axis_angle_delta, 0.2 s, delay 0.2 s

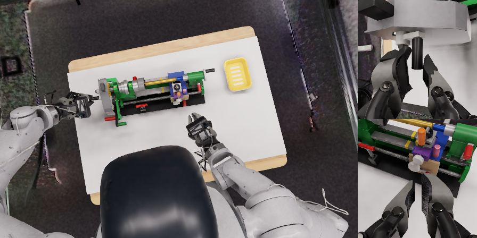R 329 -134 154, 88 32 -34, 34 -94 0, 7. L 468 216 130, 32 -72 -61, -87 3 -49, 13. Camera 155 -49 1361, 14 -3 -99, -20 -98 0

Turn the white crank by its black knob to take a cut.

right position: 0.0 0.0 0.0; gripper: 0.6
left position: 0.1 0.0 -1.2; rotation: -0.75 0.07 -0.66 0.2; gripper: 0.6
